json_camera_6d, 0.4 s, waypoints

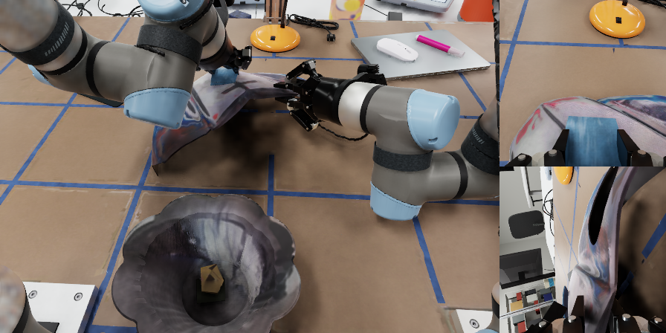R 63 -151 678, -61 -28 74, 14 88 45, 22. L -51 -202 698, 15 1 99, 99 1 -15, 44. Camera 481, -1 -68 -73
{"right": {"position": [0.063, -0.151, 0.678], "rotation": [0.779, -0.379, 0.500, 0.137, 0.880, 0.454], "gripper": 0.022}, "left": {"position": [-0.051, -0.202, 0.698], "rotation": [0.012, -1.000, 0.010, 0.989, 0.011, -0.145], "gripper": 0.044}}

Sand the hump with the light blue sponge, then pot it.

{"right": {"position": [0.064, -0.149, 0.679], "rotation": [0.780, -0.375, 0.501, 0.138, 0.884, 0.446], "gripper": 0.000}, "left": {"position": [-0.034, -0.209, 0.707], "rotation": [0.067, -0.993, 0.096, 0.997, 0.062, -0.054], "gripper": 0.005}}
